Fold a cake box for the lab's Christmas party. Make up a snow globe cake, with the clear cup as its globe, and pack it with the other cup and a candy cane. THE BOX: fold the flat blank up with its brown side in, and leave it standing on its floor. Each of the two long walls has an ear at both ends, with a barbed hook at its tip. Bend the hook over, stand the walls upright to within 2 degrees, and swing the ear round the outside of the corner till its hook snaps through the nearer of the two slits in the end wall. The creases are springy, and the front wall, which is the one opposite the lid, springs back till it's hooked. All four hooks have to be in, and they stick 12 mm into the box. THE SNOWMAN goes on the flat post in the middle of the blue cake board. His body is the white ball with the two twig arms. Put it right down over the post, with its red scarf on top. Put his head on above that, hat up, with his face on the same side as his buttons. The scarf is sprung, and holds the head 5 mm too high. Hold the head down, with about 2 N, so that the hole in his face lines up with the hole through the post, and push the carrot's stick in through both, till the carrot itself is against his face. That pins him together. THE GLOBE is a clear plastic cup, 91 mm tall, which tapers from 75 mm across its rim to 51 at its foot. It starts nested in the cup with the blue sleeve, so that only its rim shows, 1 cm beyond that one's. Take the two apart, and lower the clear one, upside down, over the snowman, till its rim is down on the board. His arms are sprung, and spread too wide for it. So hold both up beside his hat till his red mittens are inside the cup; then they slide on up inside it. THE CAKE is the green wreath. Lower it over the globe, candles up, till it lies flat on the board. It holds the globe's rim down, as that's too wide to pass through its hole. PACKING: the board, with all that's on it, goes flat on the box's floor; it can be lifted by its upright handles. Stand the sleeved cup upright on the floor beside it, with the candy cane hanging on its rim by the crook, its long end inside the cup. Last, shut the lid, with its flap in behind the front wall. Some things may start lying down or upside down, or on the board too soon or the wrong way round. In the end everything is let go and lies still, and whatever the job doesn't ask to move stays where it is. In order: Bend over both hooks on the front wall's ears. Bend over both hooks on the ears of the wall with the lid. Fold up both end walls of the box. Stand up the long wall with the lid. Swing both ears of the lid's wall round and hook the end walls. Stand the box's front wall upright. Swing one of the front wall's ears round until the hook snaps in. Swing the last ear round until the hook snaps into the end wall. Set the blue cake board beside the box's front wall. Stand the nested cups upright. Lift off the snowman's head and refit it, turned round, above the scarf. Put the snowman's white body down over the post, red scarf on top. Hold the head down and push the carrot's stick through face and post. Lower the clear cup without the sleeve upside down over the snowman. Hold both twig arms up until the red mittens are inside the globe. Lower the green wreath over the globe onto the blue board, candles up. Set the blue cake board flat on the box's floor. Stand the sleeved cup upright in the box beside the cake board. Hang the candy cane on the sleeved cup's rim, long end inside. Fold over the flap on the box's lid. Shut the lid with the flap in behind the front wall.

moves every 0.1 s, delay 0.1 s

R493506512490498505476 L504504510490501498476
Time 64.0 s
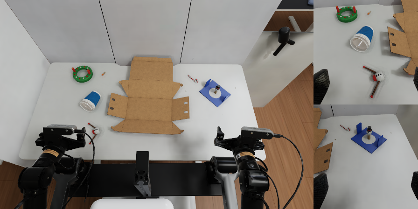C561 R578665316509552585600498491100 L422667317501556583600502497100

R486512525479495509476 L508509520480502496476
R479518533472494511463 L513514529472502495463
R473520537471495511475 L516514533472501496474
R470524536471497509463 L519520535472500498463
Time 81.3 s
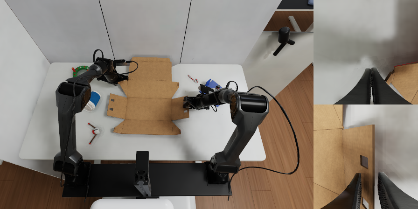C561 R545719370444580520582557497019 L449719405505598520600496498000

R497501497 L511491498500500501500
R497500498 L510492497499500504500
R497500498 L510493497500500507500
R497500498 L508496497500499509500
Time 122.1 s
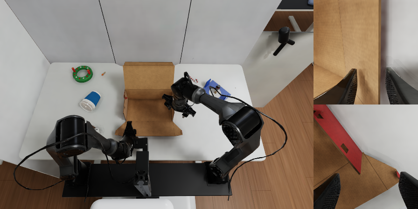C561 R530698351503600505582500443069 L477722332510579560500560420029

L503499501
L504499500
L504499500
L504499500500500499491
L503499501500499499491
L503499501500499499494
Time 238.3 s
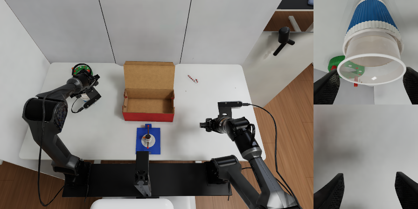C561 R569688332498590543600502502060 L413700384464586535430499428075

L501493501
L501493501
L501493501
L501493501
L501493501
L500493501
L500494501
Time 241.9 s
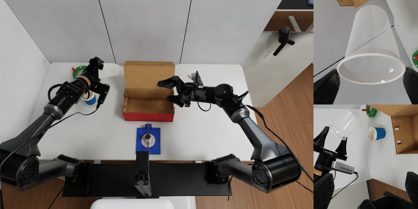C561 R512651351416542534539591484085 L449653379522544587463586466075

R497501502 L543476476510511464500
R498501503 L544480471506515463500
R498501503 L549487461501520460500
R498500502 L554492452497524454500
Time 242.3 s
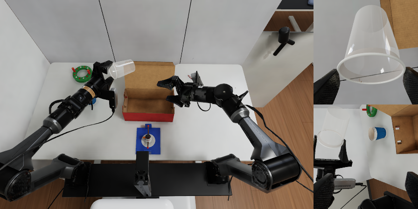C561 R511651351416542534538591484085 L463647371547520586499597478075

R499500502 L552505450489525453500
R499500502 L549515450483526455500
R499500502 L543536461473523462500
R499500502 L538553472466520469500
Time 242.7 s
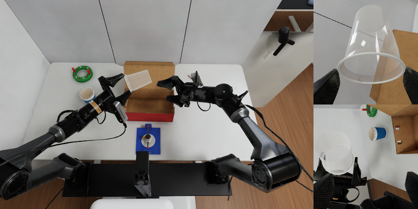C561 R511651351416541534538591484085 L480652355573503568535584459075

R499500502 L524540485475512481500
L513521491486506489500
L505505495495503494500
L502502498497501496500
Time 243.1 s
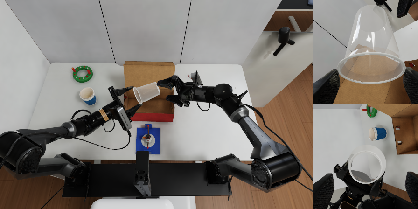C561 R511651351416541534538591484085 L485662352580504560541569440075

L502502498497501497500
L501503498497501498500
L501504498497501498500
L501504498497501498500
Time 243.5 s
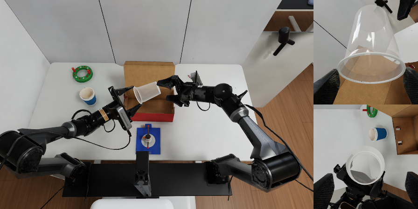C561 R511651351416541534538591484085 L485662352580504560542568440075

L501503498498501498500
L501504498498501498500
L501504498498501498500
L501503498498501498500
L501503498
L501503498
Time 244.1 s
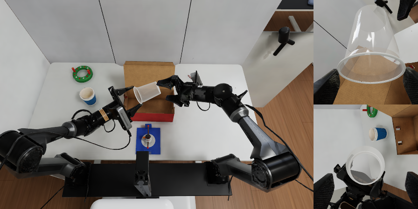C561 R511651351416541534538591484085 L486662352580504560542568440075

R488504506501503500500 L501503498
R475507512503506501500 L501503498
R473509514503506501500 L501503498
R479510513501505500500 L501503498
R489508507 L501503499
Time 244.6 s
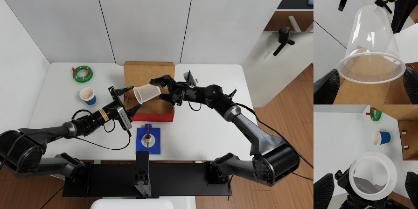C561 R503653355417539539537592485085 L486662352580504560542567439075

R496505504 L501502499
R499501501500500500495
R500499500501500500495
R500499500501500500492
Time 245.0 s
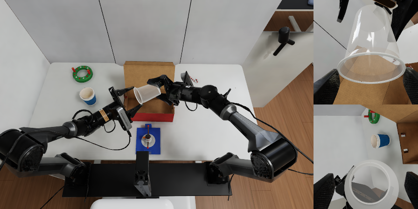C561 R502655356418540540537592484081 L486662352580504560542567439075

R500500500500500500492
R500500500500500500492
R500500500500500500492
R500500500500500500492
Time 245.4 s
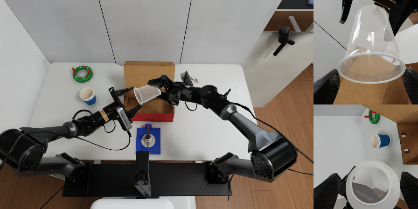C561 R502655356418540540537592484069 L486662351580504559543566438075

R500500500500500500492
R500500500500500500492
R500500500500500500492
R500500500500500500492
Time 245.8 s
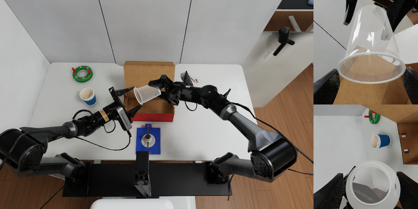C561 R502655356418540540537592484058 L486662352580504560543566438075

R500500499500500500492
R500500499500500500492
R500500499500500500492
R500500499500500500495
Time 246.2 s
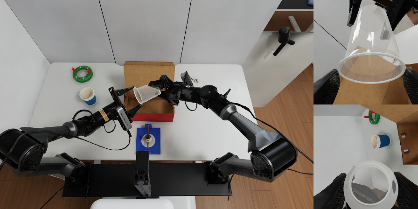C561 R502655356418540540537592484054 L486662352580503560543566438075

R500500499500500500506
hold
hold
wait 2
L500501500500500501526
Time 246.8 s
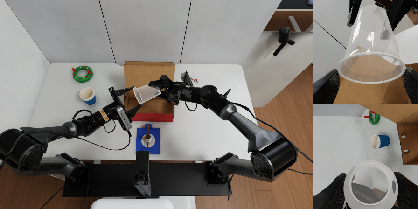C561 R502655356418540540537592484054 L486662352580503560543566438075

L500501500500500501526
L500501500500500500516
hold
hold
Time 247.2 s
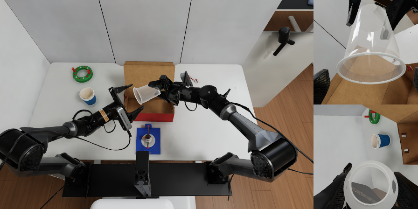C561 R501655356418540540537592485054 L486663352580504560543566438099

hold
hold
hold
hold
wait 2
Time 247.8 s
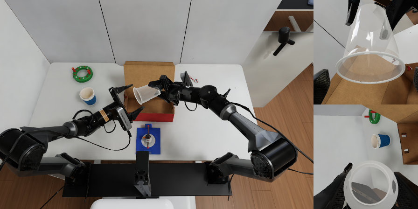C561 R501655356418540540537592485054 L486662352580503560543566438099

hold
R507496486516490491500 L481504493
R514493471532481481500 L463509486
R514500466543472471500 L451509477499499502500
R511511466545467465500 L451505470498499503500
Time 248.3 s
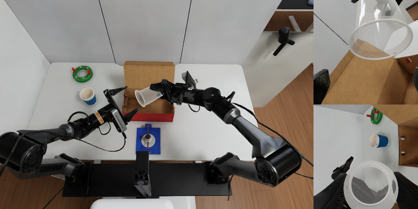C561 R505652350418541540550586514054 L476666349579505561544566439099

R503526469542462463500 L479496462501508505500
R497535469539458462500 L507492456503517507500
R489543467534453464500 L524523461488523510500
R483547465530450465500 L525555471471523512500
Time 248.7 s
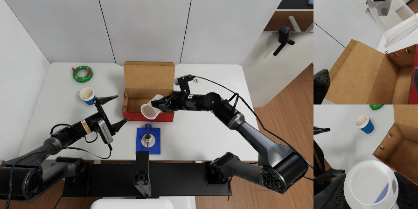C561 R505661339423558526557544569054 L473666336586511549530568433099

R475548462527446468500 L520576478460520514496
R470547459525444470500 L515586482455517515500
R474544469518456478500 L510584484458515514500
R481542480512470485500 L508580485461514514500
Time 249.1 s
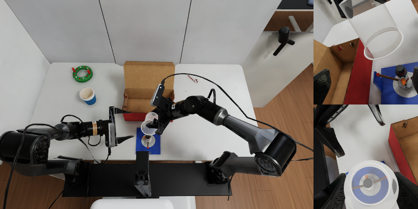C561 R496677326437578502514508599054 L480692328590539516504529404096

R490527491506484493500 L513568491471511511500
R495513499503493497500 L518558497479509508500
R498505501502497499500 L514536501489505505500
R498503501 L507518504496501503500
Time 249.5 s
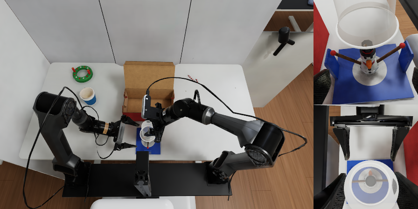C561 R494682324442581498502504600054 L484712325587549491490500400096

R498503501 L502506505
R498503502 L500503505
R498503502 L499502505
R498503502 L499502505
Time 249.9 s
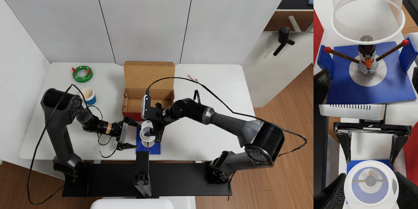C561 R494683324442581498501504600054 L485713325587549491490499400096

R498503502 L499502505
R498503502 L499502505
R499502501 L499502505
L500502504
L500501503
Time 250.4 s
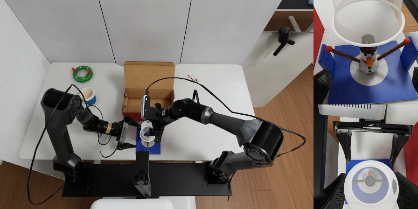C561 R494683324442582498501503600054 L485713325586550492491499400096

hold
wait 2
L511506500
L522512498
L530516497
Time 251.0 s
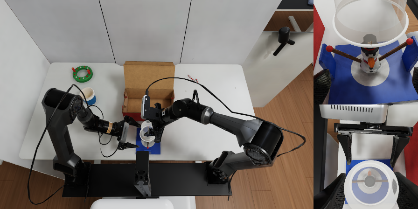C561 R494683324442582498501503600054 L488715325586550491491498400096

L532518498
L522512499
L511506500
L504501500501500499495
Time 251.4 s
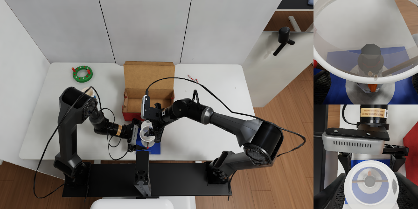C561 R494683324442582498501503600054 L495720325586551492492498400096

L502499500501501499495
L501499499501501499492
L501498499501501499492
L501499498501501499492
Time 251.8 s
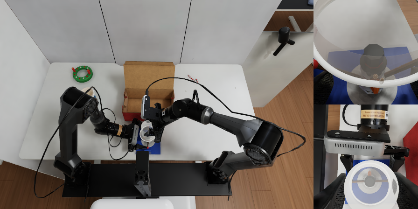C561 R494683324442582498501503600054 L495720325586551493493498400087

L501499499501501499494
L501498499
L501499498
L501499498
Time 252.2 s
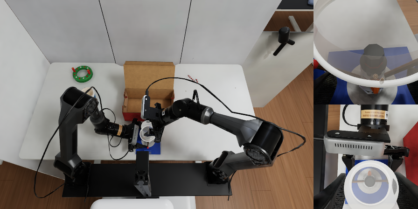C561 R494683324442582498501503600054 L495720325586551493493498400082

L501499498
L501499498501501499495
L501498498501501499495
L501498499501501499492
L501499499500501499492
L501499498500501499492
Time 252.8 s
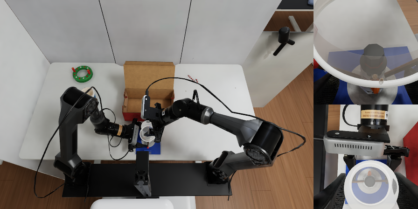C561 R494683324442582498501503600054 L495720325586551493492498400073

L501498498500501499493
L501498499
L501498499
L501498499
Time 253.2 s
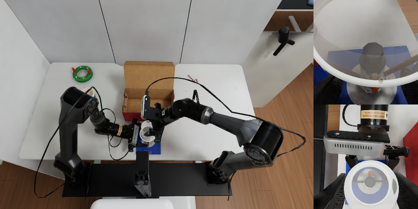C561 R494683324442582498501503600054 L495720325586551493492498400067

L501498499
L501498499
R501504500501499501500 L501498499501501499495
R501508499502498502500 L501498499501501499495
R502508499 L501499499501501499492
R502505499 L501499499500500499492
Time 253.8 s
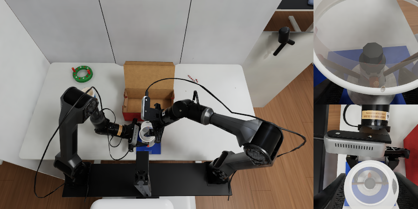C561 R494685323441580498498501600054 L495720325586551493492499400061

R502503500 L500499499500500499492
R502502500 L500499499500500499492
R502502500 L500499499500501500492
R502502500 L500500499500500500492
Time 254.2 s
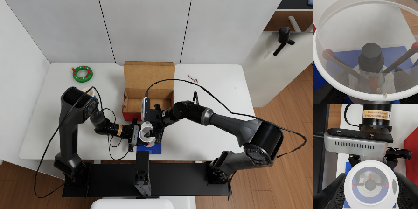C561 R494685323440580498498501600054 L496719325586550492492499400050

R502502500 L500500499500500500492
R502502500 L500500500500500500492
R502502500 L500500499500500500492
R502501500 L500500499500500500494
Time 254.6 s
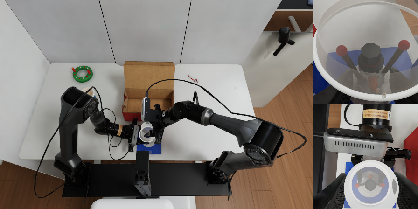C561 R494685323440580498498501600054 L496719325586550492492499400040

hold
hold
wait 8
R501504500
R501508500
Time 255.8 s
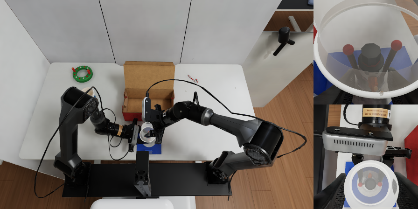C561 R494686323441581498498502600054 L496719325586550492492499400038

R501511501
R501512502
R501513502
R501514502
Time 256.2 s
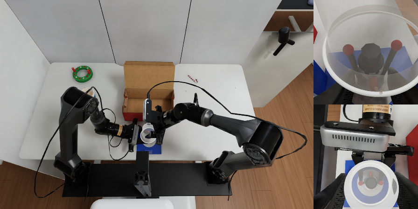C561 R495689323440580498498502600054 L496719325586550492492499400038

R500510501
R500507501
R499503501 L500500500500500500515
R499503501 L499500500500500500515
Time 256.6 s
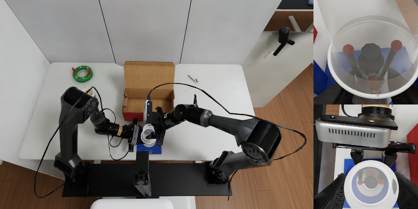C561 R495691323440580498498501600054 L496719325586550492492499400043

R500503501 L499500500500500500509
R500502501
R500503501
R499503501
R500503500 L488501502
R500503500 L476503503
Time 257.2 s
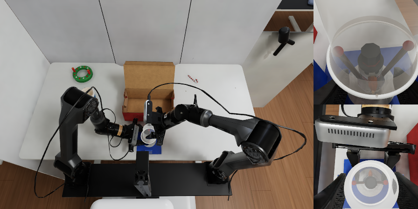C561 R495691323440580498499501600054 L495719325587550493492500400051

R500503500 L461499504
R499503501 L452494501500501501500
R499503501 L445494506504491511500
R500502500 L441495512510480521500
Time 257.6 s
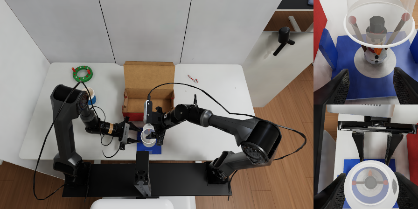C561 R495691323440580498499501600054 L481718328586551497496501400051

R500511500 L437493528516470528500
R500521500 L434489542520465529500
R500529500 L434476551523462525500
R500532500 L435466551523462520500
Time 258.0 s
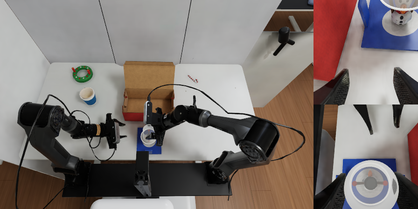C561 R495696323440580498499502600054 L462713337562570535525524406051

R500530501 L436455545522463514505
R499530501 L437449538521463509505
R500520501 L439443527517462503505
R500510501 L440440518514461498500
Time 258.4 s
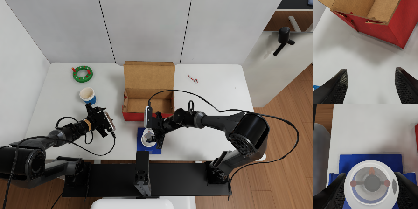C561 R495705323440580498499501600054 L442697351531562572553551432056

R500503500 L439441508508457491500
R500502499 L438442501506455485500
R500502499 L443457489499455480500
R500502499 L450471479493457477500
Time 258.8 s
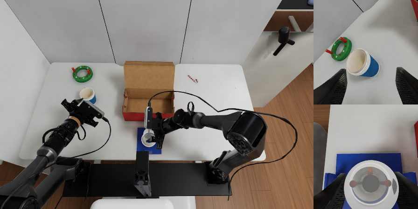C561 R495705324440580499499501600054 L424679352500554584581549469057

R500502499 L470496467482463474500
R500502499 L487513458474468471500
R500502499 L510530448463476470500
R500502499 L528540442455482469500
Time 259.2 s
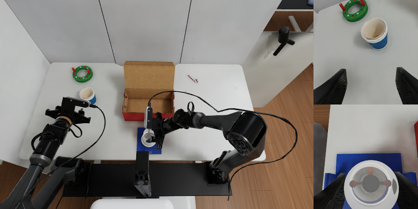C561 R495705324440580499499501600054 L417681340489574566598519495057

R500502499 L526527458468490478500
R500502499 L516513477482496489500
L505502493494498497500
L500498499
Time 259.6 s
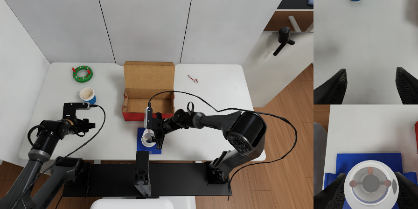C561 R495705324440580499499501600054 L424688330500590543600500501057

L499498500
L499498500
L499498500
L499498500
L499498500
L500498500
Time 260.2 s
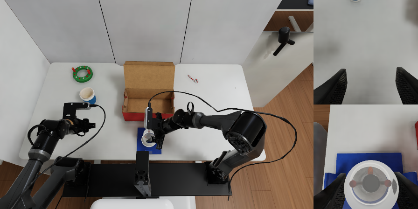C561 R495705324440580499499501600054 L424688330500590543600499502057

hold
hold
hold
hold
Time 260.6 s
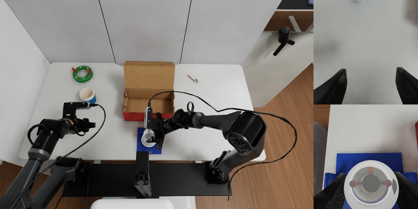C561 R495705324440580499499501600054 L424687330500590543600499502057

R499501501499498499500 L493489524499492501500
R499502501498497497500 L486478548499483502500
R498501501498498498500 L483474569500477504495
L482477577502475504495
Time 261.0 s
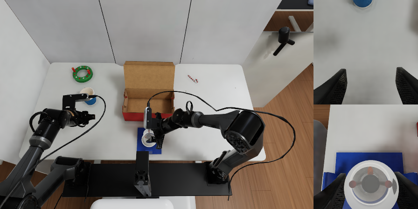C561 R495706324442582497497501600054 L421682342492591540599502516056

R499504500 L483486579503475505492
R499508500 L485493580504477504492
R499510500 L488501581506478504492
R500510501 L490507581507479504492
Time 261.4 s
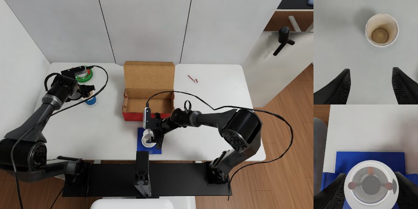C561 R495708324442581496496502600054 L415680368476590536590507542046

R501507501 L492515579508479504492
R503506501 L493520578510480504492
R504506500499501498526 L494527575511481504494
R504506500499501498526 L495532572512482504500
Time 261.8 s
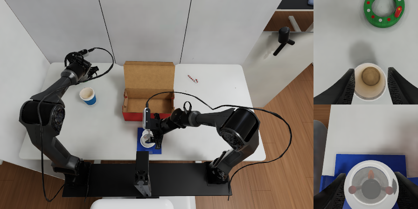C561 R494709324441581496496503600063 L413688394462586535578508562036

R504505500499501498516 L497538568513483504500
R503502501 L498542566514484503500
R502501501 L495542555512488502500
R502500501 L491540545510491502500
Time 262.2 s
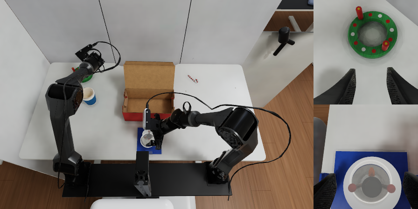C561 R495710324442581495496503600079 L412704415452579538565503576036

R502500501 L492524527506495501500
L495508514504498500500
L496497505
L496493503
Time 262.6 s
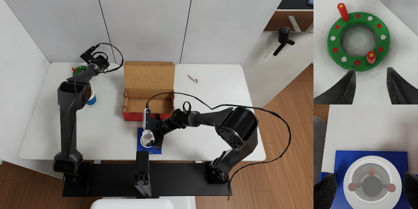C561 R495710324442582495496503600079 L411712421449577538562501579036

L496493503
L496493502
L496493502
L497494502
